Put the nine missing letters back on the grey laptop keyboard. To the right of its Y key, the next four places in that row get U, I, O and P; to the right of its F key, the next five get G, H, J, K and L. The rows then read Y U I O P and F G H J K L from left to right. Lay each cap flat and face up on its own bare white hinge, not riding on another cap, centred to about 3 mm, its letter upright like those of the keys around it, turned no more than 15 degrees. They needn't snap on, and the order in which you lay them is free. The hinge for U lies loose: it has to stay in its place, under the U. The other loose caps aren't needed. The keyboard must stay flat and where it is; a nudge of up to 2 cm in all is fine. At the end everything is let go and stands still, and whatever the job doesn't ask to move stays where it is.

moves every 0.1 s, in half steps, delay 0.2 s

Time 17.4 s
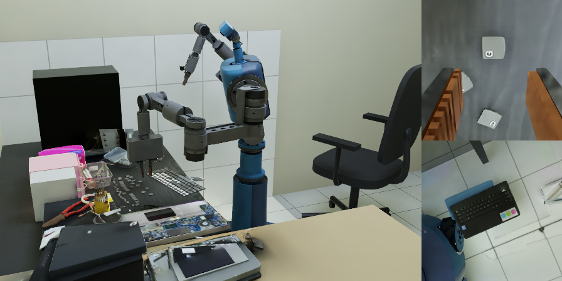C520 R461643866463593493505509599068 L432690670500600500591500542025 E500547

L498524500
L500528500
L502526500
L500526500
L500528500
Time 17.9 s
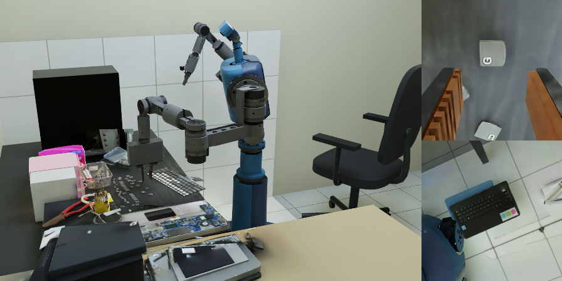C520 R461643866463593493505509599068 L433694669500600500591500542025 E500547

L500528502
L500528502
L500518500
L500514500
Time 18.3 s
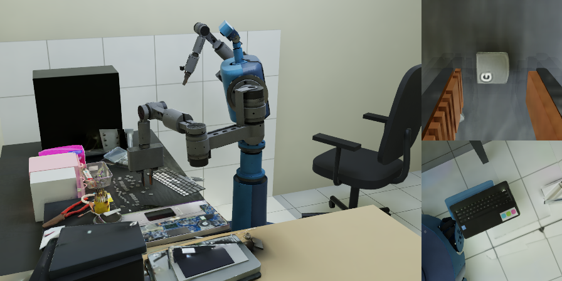C520 R461643866463593493505509599068 L433701669500600500591500542025 E500547

L500516500
L500512500
L500508500
L500504502498500500485
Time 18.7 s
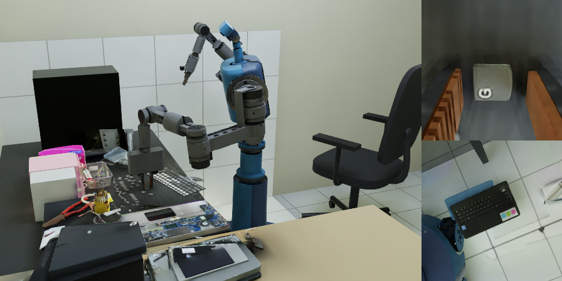C520 R461643866463593493505509599068 L433704669500600500591500542025 E500547

L500500502498500500485
L500498502500500500494
L500496502
hold
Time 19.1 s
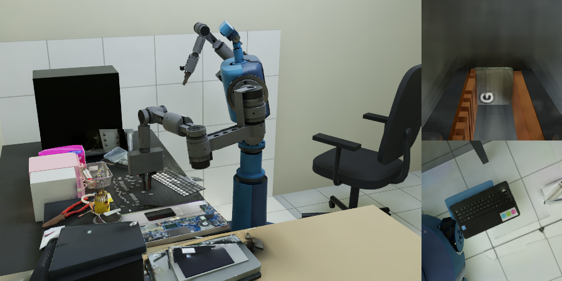C520 R461643866463593493505509599068 L432704670500600500591500542013 E500547

hold
L500490500500500498506
L500478500
L508484504500496500500
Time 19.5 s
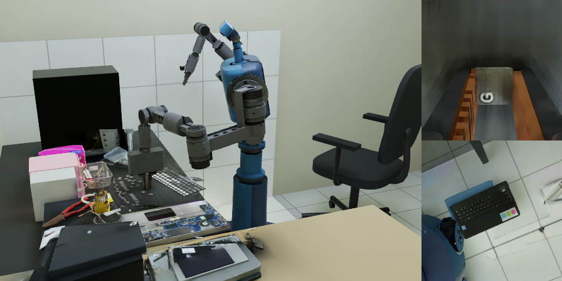C520 R461643866463593493505509599068 L433704670500600500591500542013 E500547

L520496510500494500500
L524500510500492500500
L524500510500492500500
L524500510500492500500
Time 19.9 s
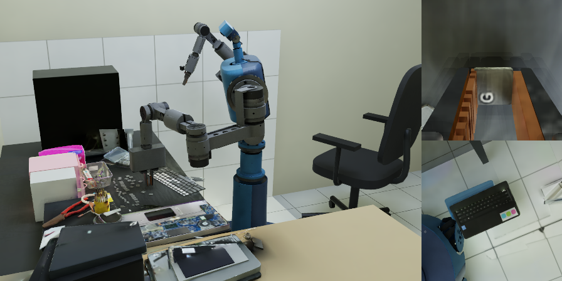C520 R461643866463593493505509599068 L435701671500600500589500546013 E500547

L524500510500492500500
L524500510500494500500
L522500510500492500500
L522500510500492500500
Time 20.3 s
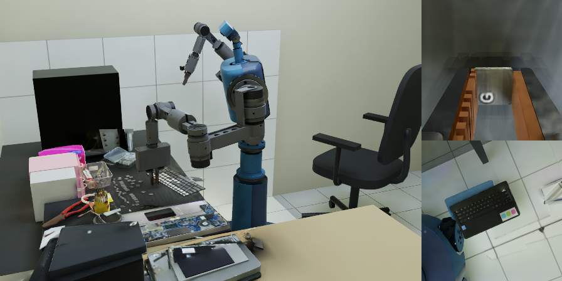C520 R461643866463593493505509599068 L440701673501600500586500551013 E500547

L524500512500492500500
L536484516500492500500
L548470520500494500500
L558460527500494500500
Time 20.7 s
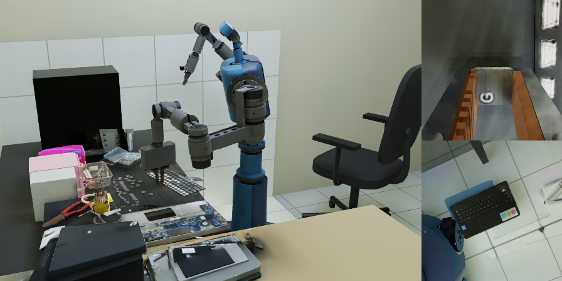C520 R461643866463593493505509599068 L446700676500600500582500557013 E500547

L564456531500492500500
L558460527500492500500
L550466522500494500500
L528482512
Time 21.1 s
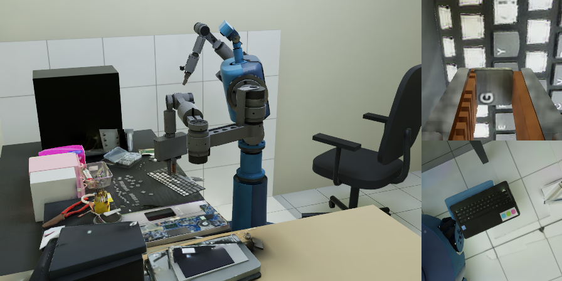C520 R461643866463593493505509599068 L458692681500600500579500562013 E500547

L508496502
hold
hold
L498512500
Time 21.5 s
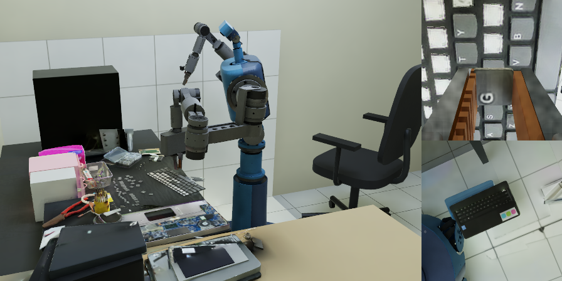C520 R461643866463593493505509599068 L463689684500600500577500563013 E500547

L498524502
L500528502
L500526500
L500526500
L500528500
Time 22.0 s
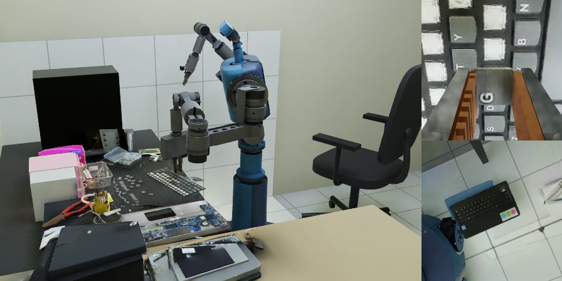C520 R461643866463593493505509599068 L463693683501600500577500563013 E500547

L500530500
L500530502
L502522502
L500516500
